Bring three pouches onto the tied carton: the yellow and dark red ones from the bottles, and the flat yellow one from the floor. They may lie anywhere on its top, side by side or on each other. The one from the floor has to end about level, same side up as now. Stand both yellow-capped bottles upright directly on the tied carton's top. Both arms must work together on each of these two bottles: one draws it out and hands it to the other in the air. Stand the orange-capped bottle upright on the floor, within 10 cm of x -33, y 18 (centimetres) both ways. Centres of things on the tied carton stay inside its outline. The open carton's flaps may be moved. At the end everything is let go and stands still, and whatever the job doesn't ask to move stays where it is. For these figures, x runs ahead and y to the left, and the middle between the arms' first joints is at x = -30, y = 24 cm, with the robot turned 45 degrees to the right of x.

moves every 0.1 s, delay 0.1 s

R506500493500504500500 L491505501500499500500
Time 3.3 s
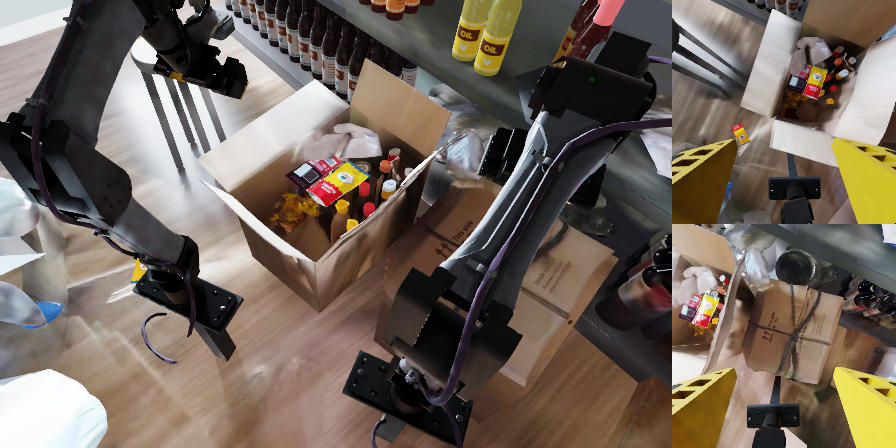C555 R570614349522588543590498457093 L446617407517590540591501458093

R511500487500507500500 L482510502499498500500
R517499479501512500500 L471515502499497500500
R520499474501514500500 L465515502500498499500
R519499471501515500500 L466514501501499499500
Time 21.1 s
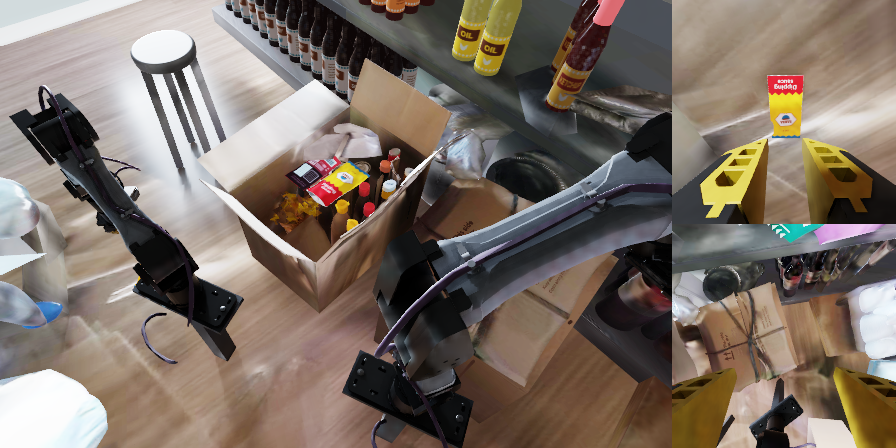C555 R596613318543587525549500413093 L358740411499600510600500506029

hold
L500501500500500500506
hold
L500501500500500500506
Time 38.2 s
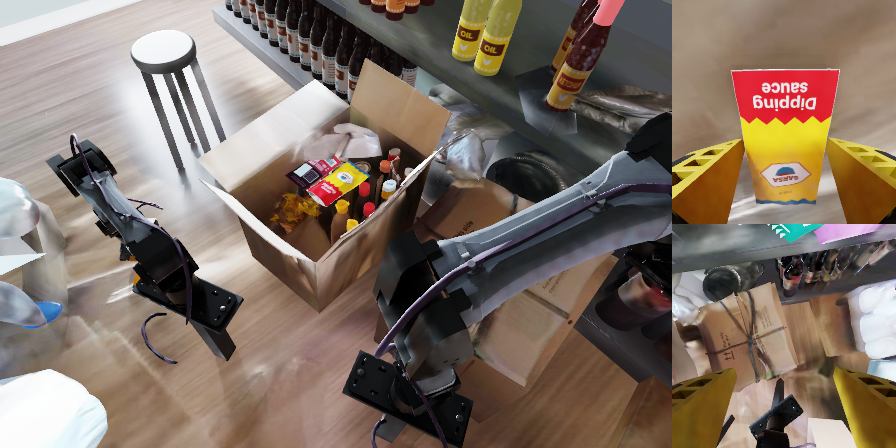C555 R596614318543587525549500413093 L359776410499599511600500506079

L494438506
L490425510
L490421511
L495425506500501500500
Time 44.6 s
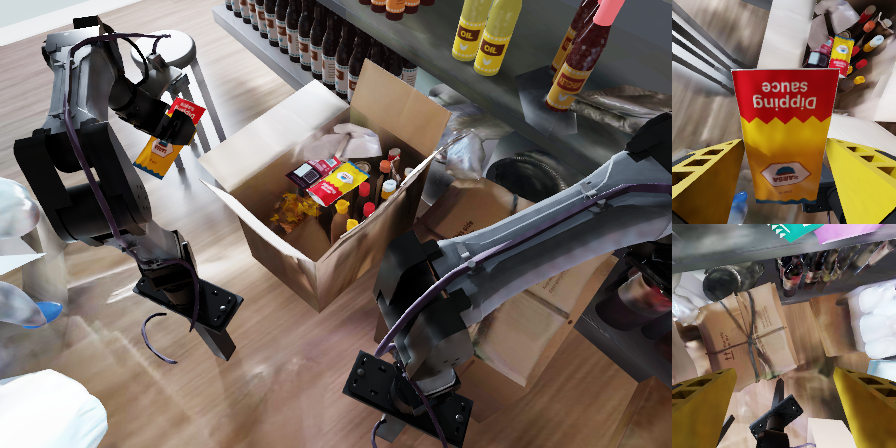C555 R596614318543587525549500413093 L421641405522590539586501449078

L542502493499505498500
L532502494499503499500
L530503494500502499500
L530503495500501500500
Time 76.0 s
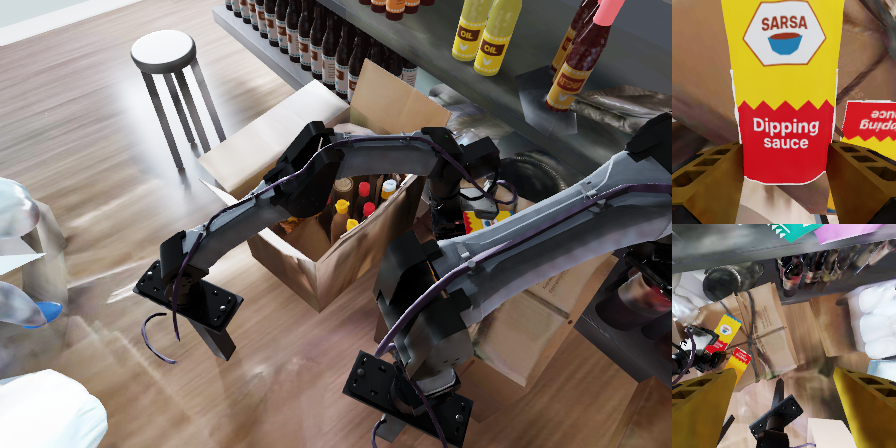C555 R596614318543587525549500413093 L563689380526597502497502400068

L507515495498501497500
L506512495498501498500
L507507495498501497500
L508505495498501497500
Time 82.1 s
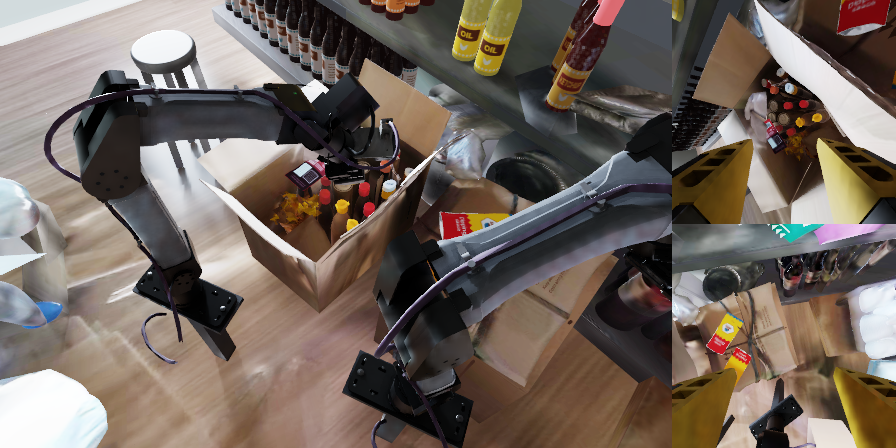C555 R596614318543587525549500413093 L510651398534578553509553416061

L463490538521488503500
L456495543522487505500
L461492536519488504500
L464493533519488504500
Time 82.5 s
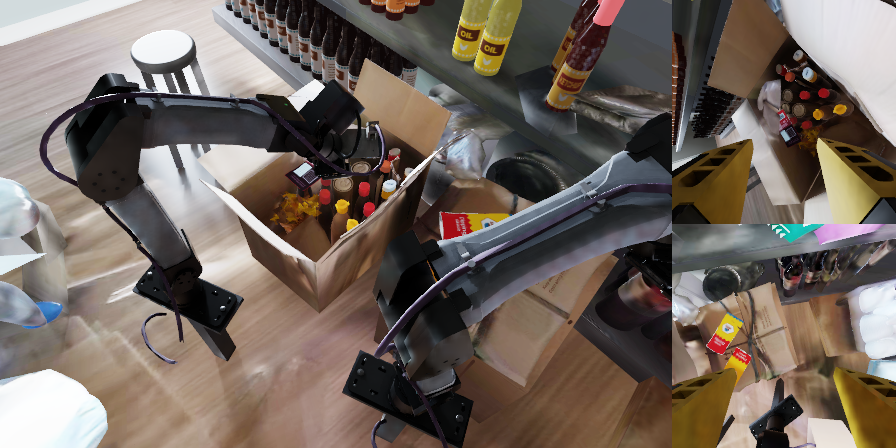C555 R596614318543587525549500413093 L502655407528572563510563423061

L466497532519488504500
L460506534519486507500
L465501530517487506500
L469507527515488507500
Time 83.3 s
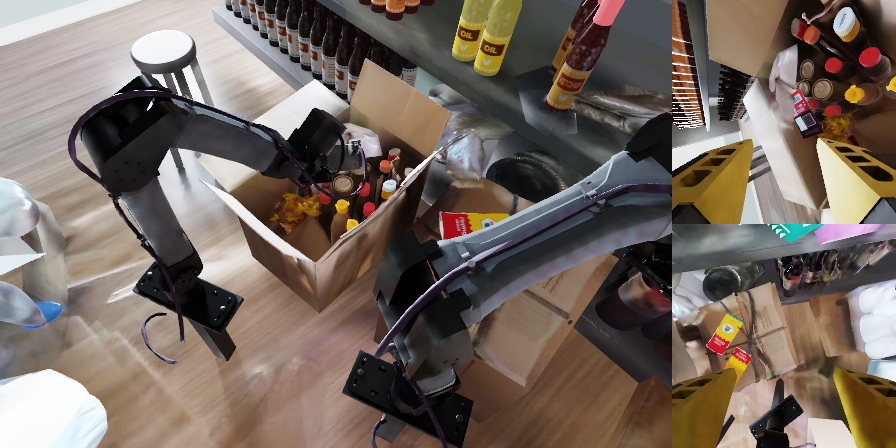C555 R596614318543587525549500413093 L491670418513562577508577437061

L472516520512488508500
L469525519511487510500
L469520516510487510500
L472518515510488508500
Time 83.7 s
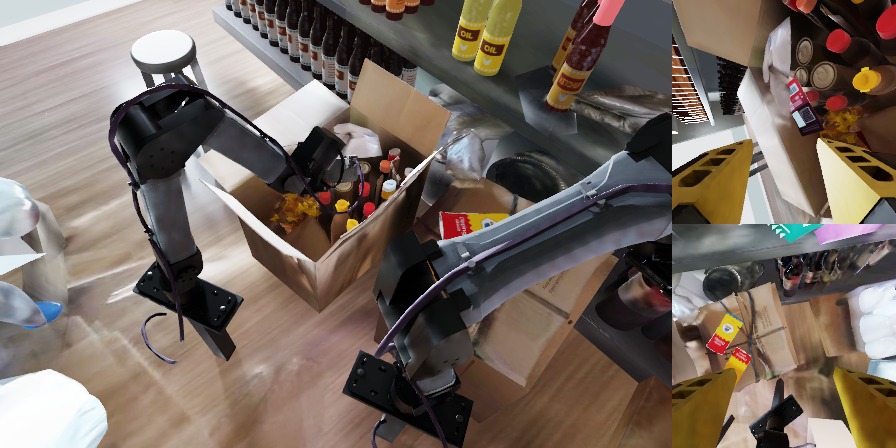C555 R596614318543587525549500413093 L488681421506560580504580440061

L474517515511488507500
L473526515510488507500
L473520512509489507500
L476518511509490505500
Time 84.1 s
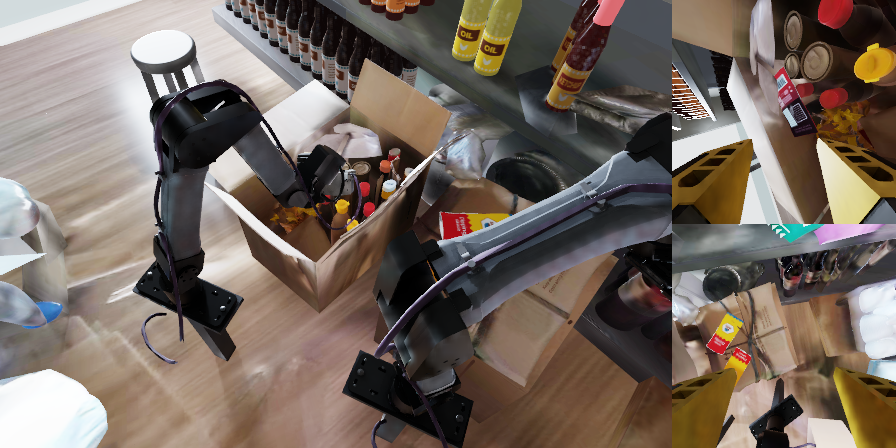C555 R596614318543587525549500413093 L485693423499558582501582442061

L479514511509490503500
L480517510508491503500
L479516508507491503500
L481507509508491503500
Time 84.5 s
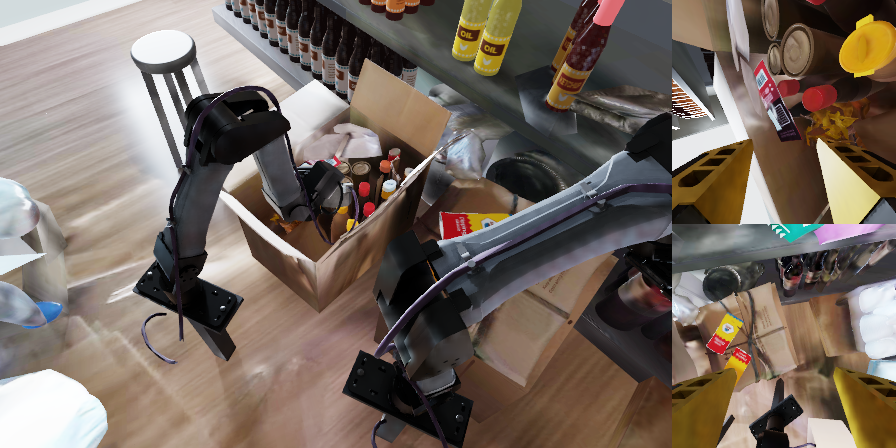C555 R596614318543587525549500413093 L484703423497557582499582443061

L482501509508491502500
L482499509507491502500
L483498508507491502500
L483498508506491503500
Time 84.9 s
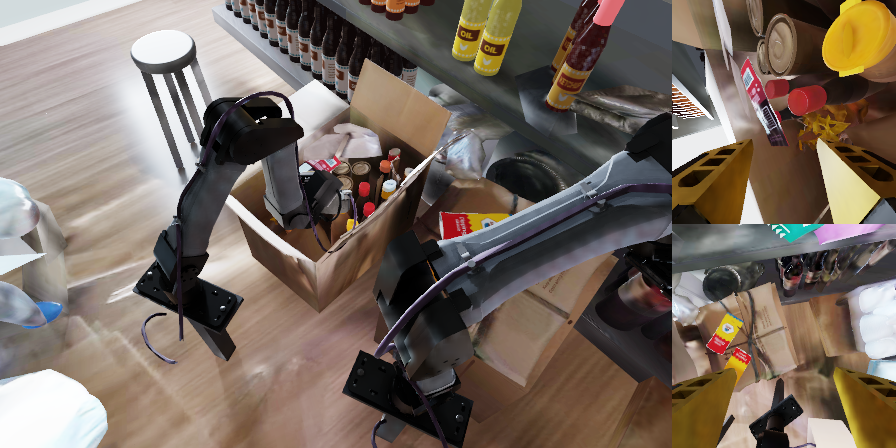C555 R596614318543587525549500413093 L483708423498555583500583445061

L483498508506491503500
L484497509506492503500
L485497509506492503500
L485495510506492503500
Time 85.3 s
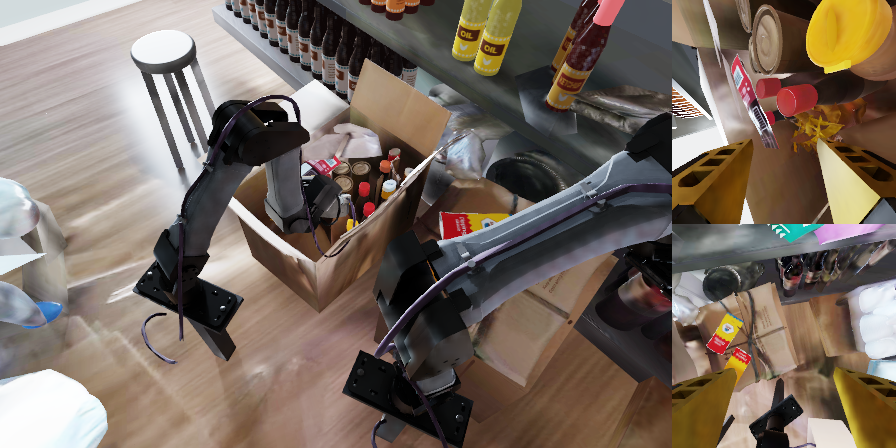C555 R596614318543587525549500413093 L483711423497556583500583444061

L485492510506491503500
L485490509506491503500
L484489509506491503500
L483489508506492503500
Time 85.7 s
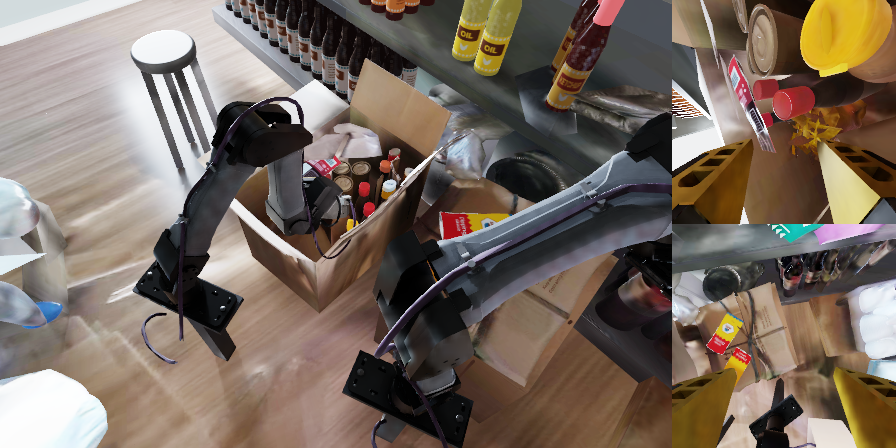C555 R596614318543587525549500413093 L483712423497555583500583445061

L483490508506492503500
L483490508505492504500
L482491507505491504500
L482491507504491504500
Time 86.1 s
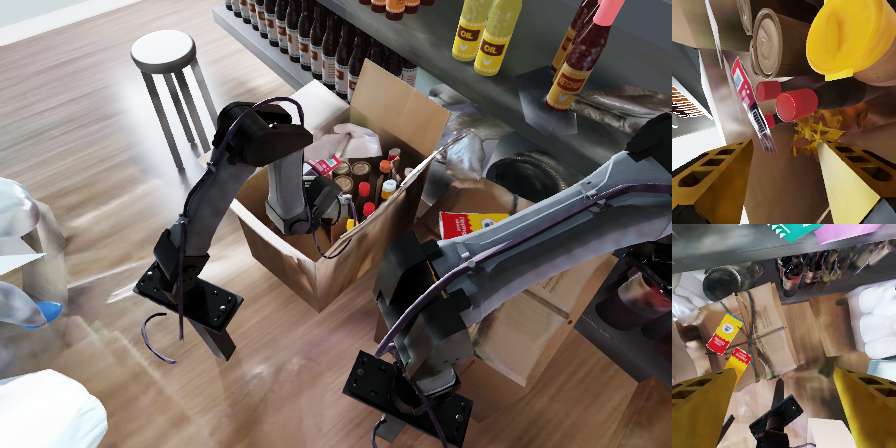C555 R596614318543587525549500413093 L484712424498554584501584446061

L482491506504491504500
L482491506504492504500
L482491507504492504500
L482491506504492504500
L482491506504492504500
L482491506504492504500
L482491506504492504500
L482491506504492505500
L483492506504492504500
L487493504503494504500
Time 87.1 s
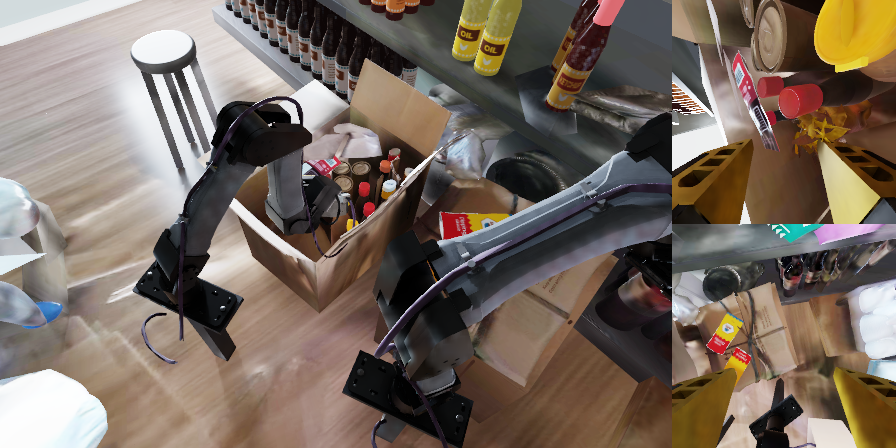C555 R596614318543587525549500413093 L482712425495553585502585447061

L490494503503495503500
L491494502502495503500
L491494502502496503500
L491494502502496503500
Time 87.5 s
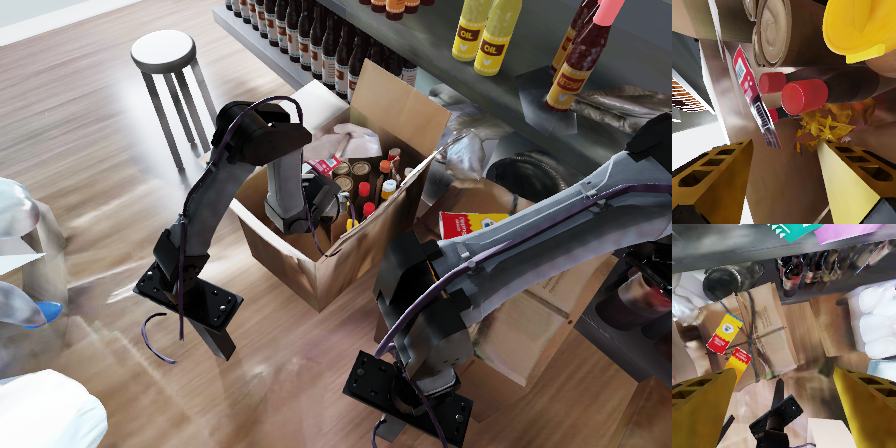C555 R596614318543587525549500413093 L481711425494552585502585448061

L491495502502496503500
L491495502502496503500
L491495502502496503500
L490498509502496503500
L488501516502496503500
L490502516502497502500
L493503516502498501500
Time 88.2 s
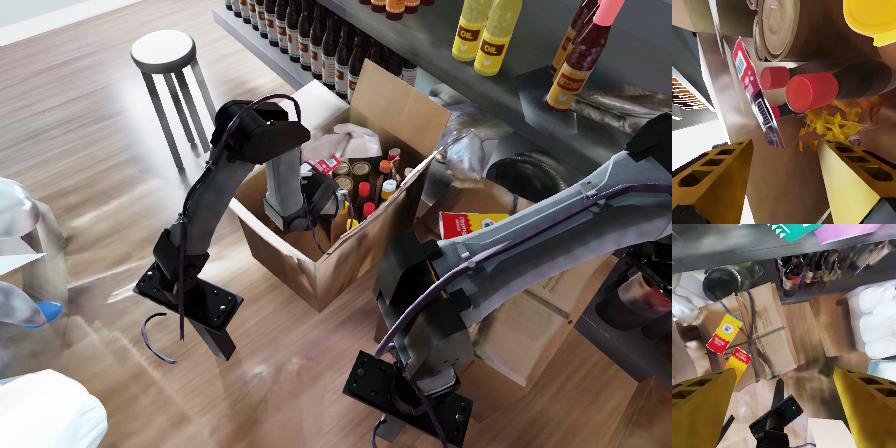C555 R596614318543587525549500413093 L479711427491552585502585448061

L498502514
L501500515
L502499512
L503500510
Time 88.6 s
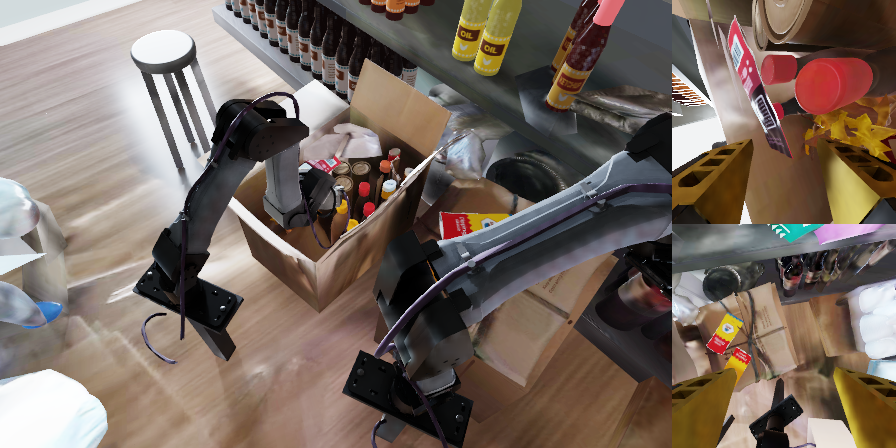C555 R596614318543587525549500413093 L477712431488550586502586449061

L503502509
L503503510
L503503511
L503502510
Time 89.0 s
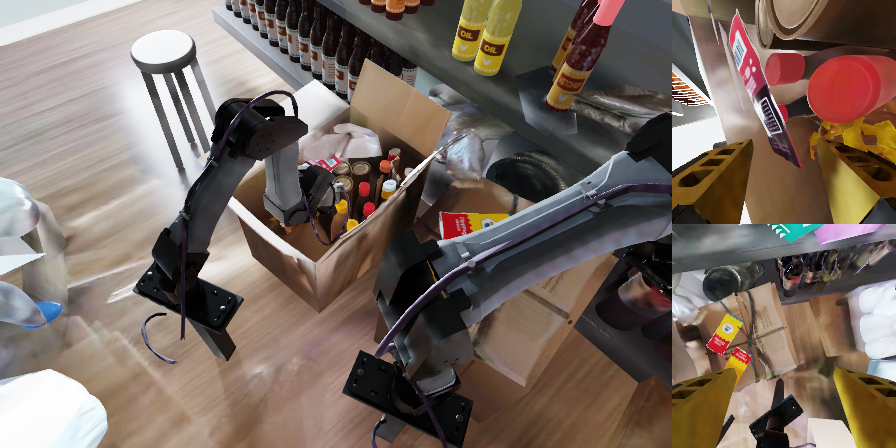C555 R596614318543587525549500413093 L476712434488550586502586450061

L504502507
L504502504
L504502503
L504501503
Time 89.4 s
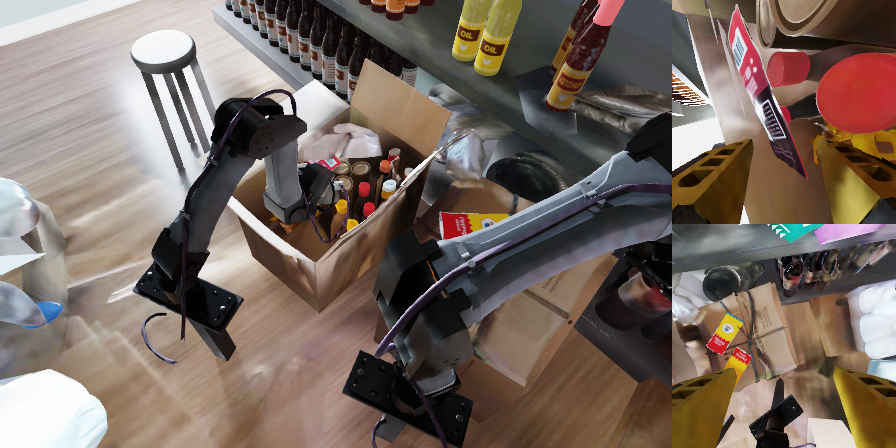C555 R596614318543587525549500413093 L476712435488550586501586450061

L504501503
L504501503
L504501503
L504501503
L504501503
L504501503
L504501502
L504501502
L503501502
L502501502
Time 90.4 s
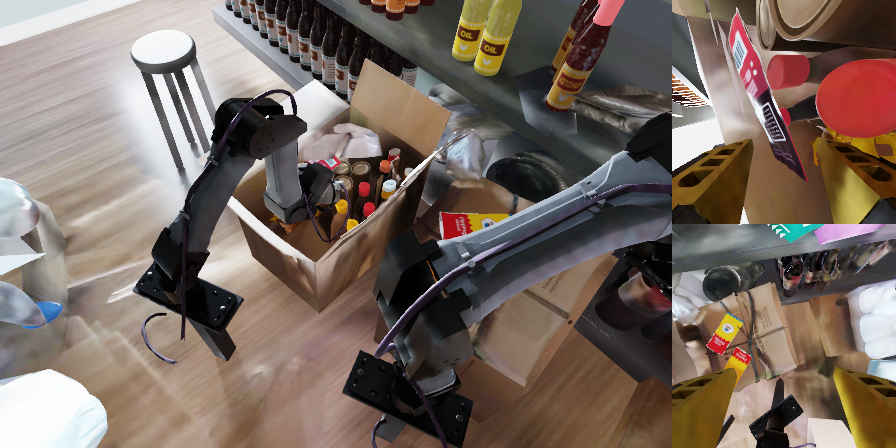C555 R596614318543587525549500413093 L477713436489550586501586449061

L502501502
L502501502
L502501502
L502501502
L502500501
L502500501
L502500501
hold
L502500501
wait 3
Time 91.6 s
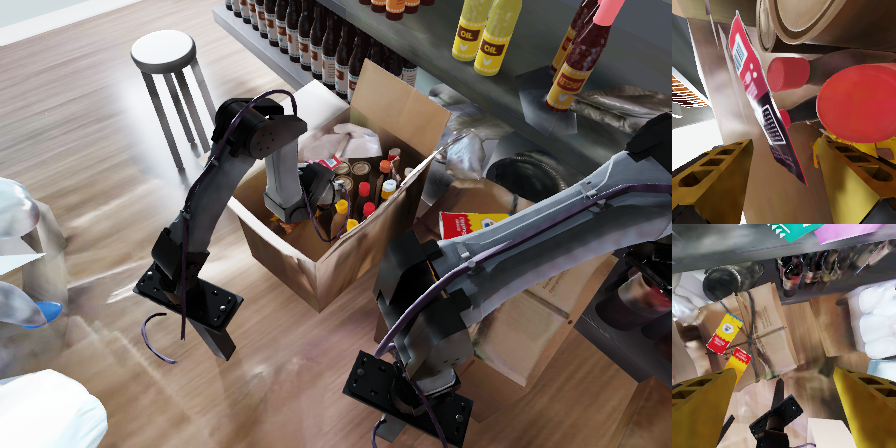C555 R596614318543587525549500413093 L477713436490550586502586449061

hold
hold
L500500500500500500460
L500500500500500500460
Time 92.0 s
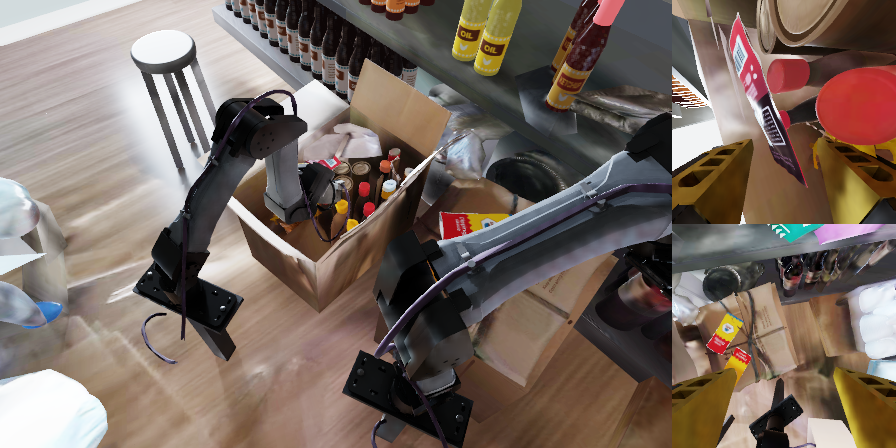C555 R596614318543587525549500413093 L477713436490550586502586449051

L500500500500500500460
L498504497498500502477
L495509493495500504488
L493514489493501506493
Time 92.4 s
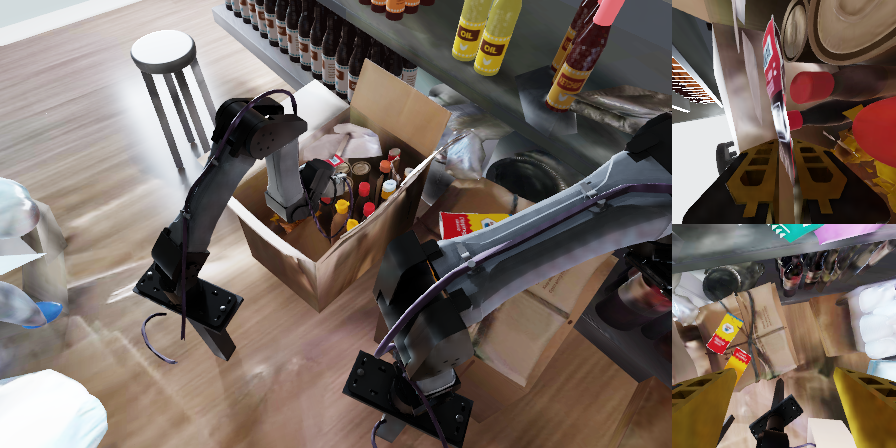C555 R596614318543587525549500413093 L479709439491545589507589456008

L493514489493501505493
L493514489493501505493
L493504491493501506493
L492495492492501506493
L492484494493501505493
L493474495493501505493
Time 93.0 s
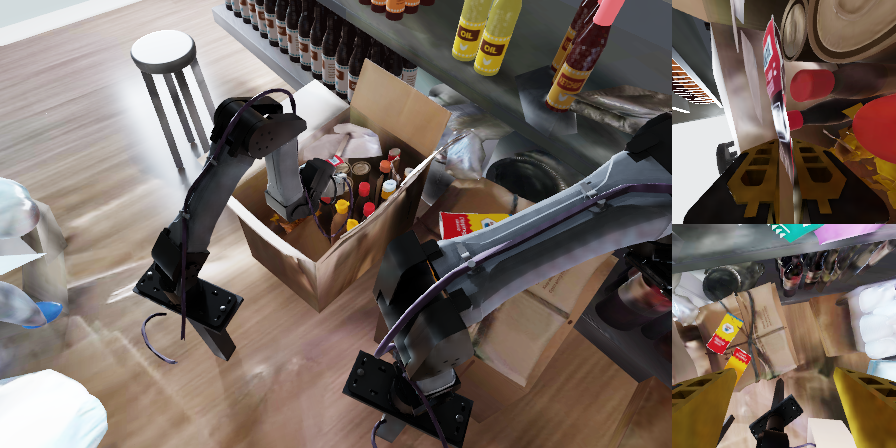C555 R596614318543587525549500413093 L479708439491547588505588454008

L494467497495501503493
L497460500498500502494
L500454502
L502450503
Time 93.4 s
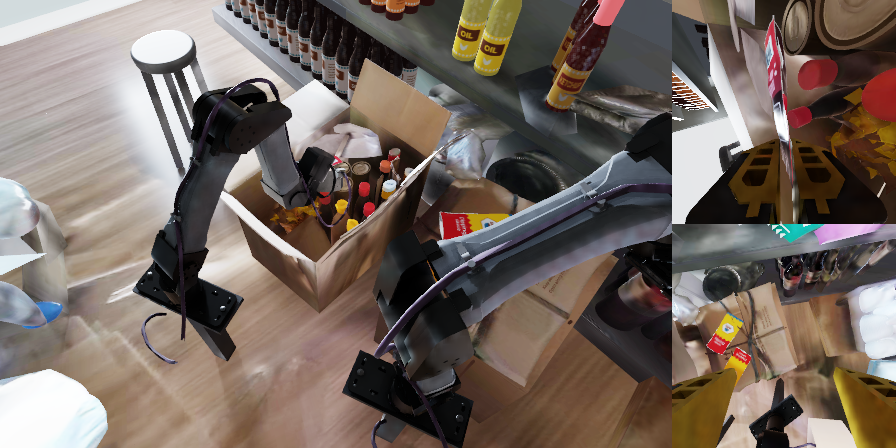C555 R596614318543587525549500413093 L478703438490553584500585447006

L508440500503499498495
L515430497504499498495
L522420493504500497495
L527413489505501496495
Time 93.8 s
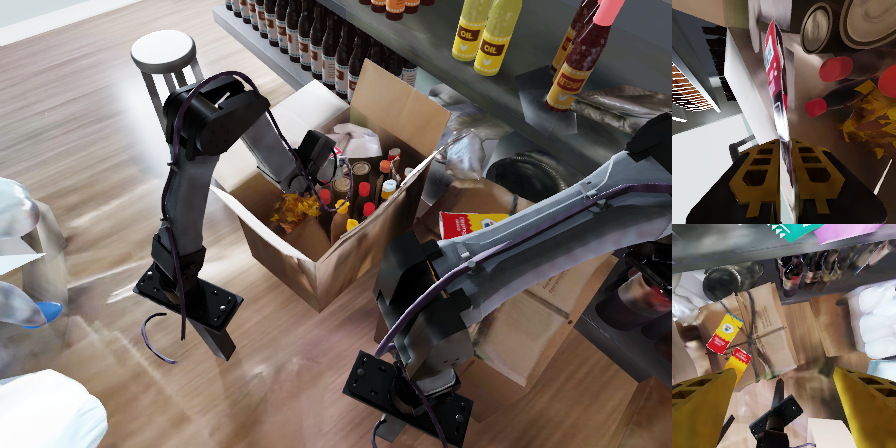C555 R596614318543587525549500413093 L479690437490555583498583445006

L521414480505504497495
L512417473505507498495
L505422466504512499495
L504423463503516499495
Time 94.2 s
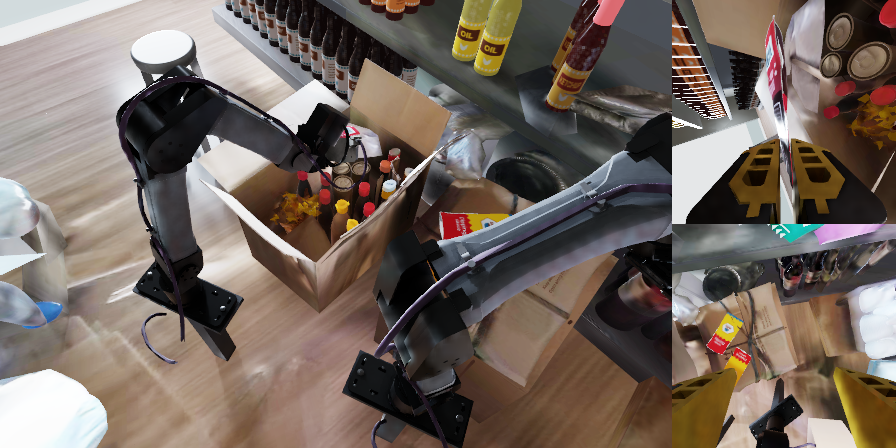C555 R596614318543587525549500413093 L488668431499553585495585447006

L505426459503521499495
L506430456502524500495
L504452468501517500495
L503472481501510500495
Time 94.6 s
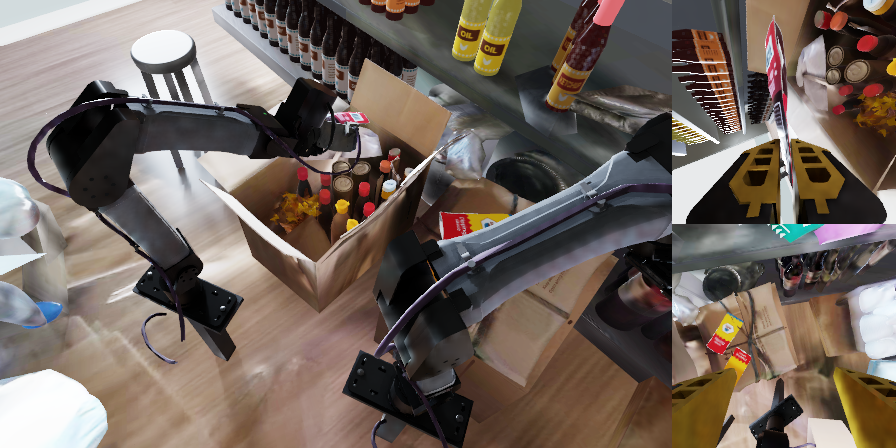C555 R596614318543587525549500413093 L489647420517551584486586450006

L503484493501505500495
L503484497502502498495
L504480499504501496495
L505478500505501494495
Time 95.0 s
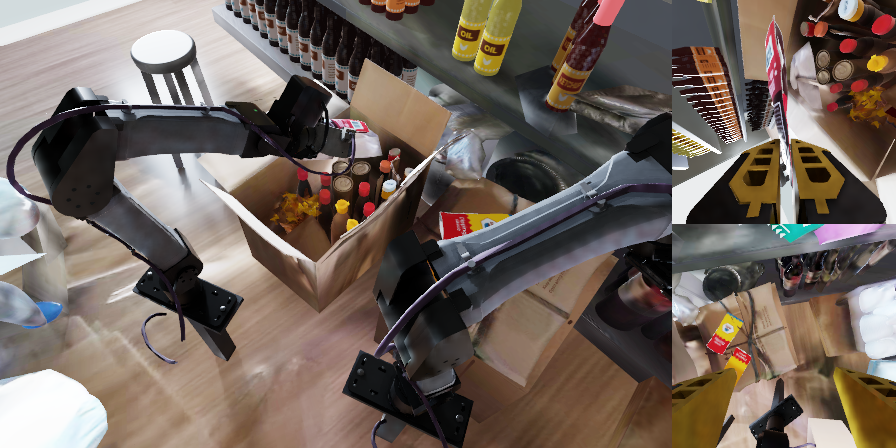C555 R596614318543587525549500413093 L489647416519555581479583448006

L505477501505501494495
L505477501505500494495
L505477501505500493495
L505476501505500493495
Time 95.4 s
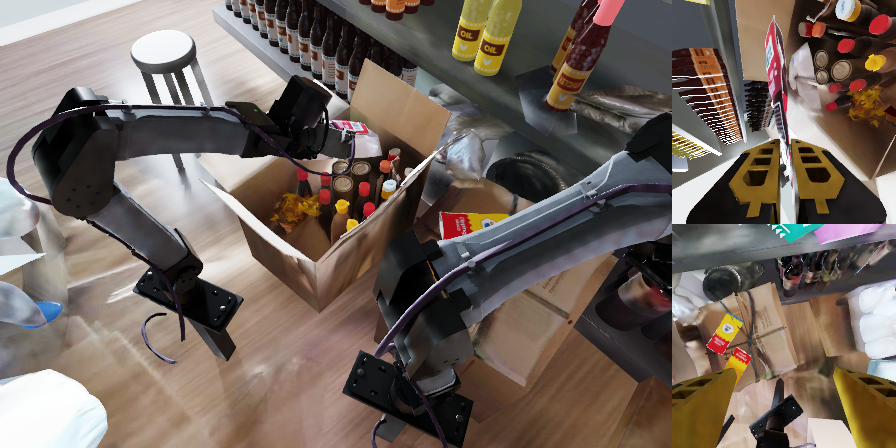C555 R596614318543587525549500413093 L489647416519556581478582448006

L505476501505500493495
L505476502505500493495
L505476502506499493495
L505476502506499493495
L505476502506499493495
L504476502506499493495
L504476502506499493495
L504476502506499493495
L504476502506499493495
L504476502506499493495
L504476502506499494495
L504477502505499494495
L503480503505499494495
L501485503504499496495
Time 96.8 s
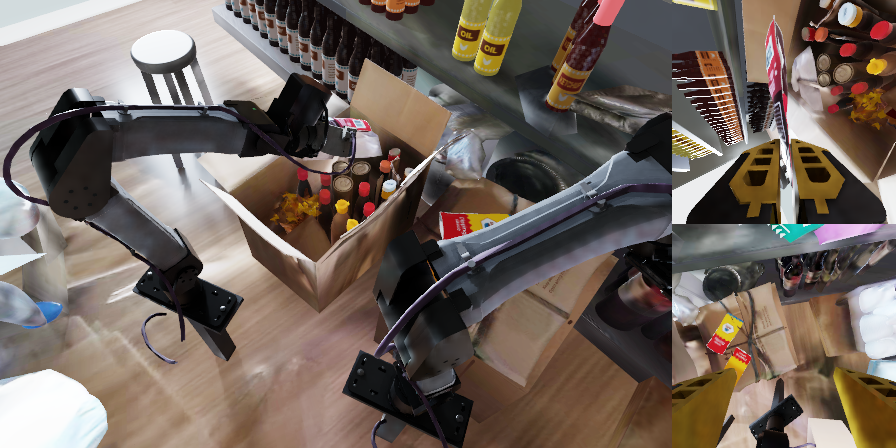C555 R596614318543587525549500413093 L490645416521555581479584449006

L500488503503498496495
L500488502503498496495
L500488502503498496495
L507485497504503496495
L514482491505508495495
L524477483506516494495
L532476477506522493495
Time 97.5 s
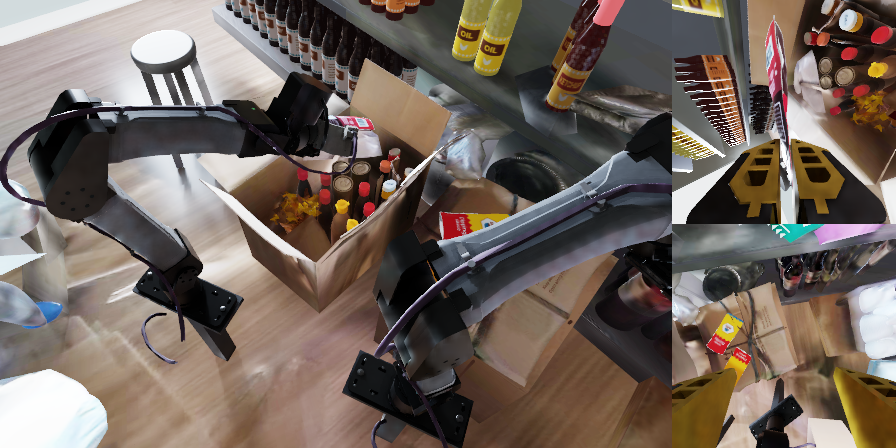C555 R596614318543587525549500413093 L492643414525553581478585452006

L536478472506526494495
L538482470505528495495
L528490478503521496495
L528493476503521497495
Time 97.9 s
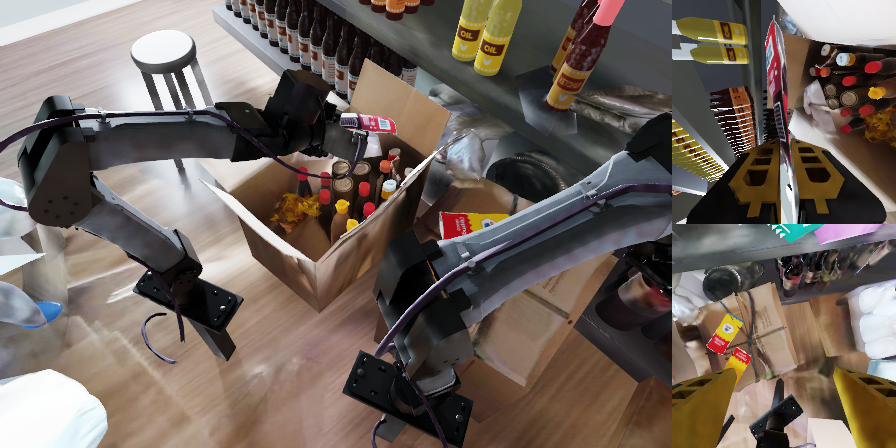C555 R596614318543587525549500413093 L502636407545547576473588461006

L530492473503522496495
L527492475503519496495
L530491472503520495495
L532491471503520495495
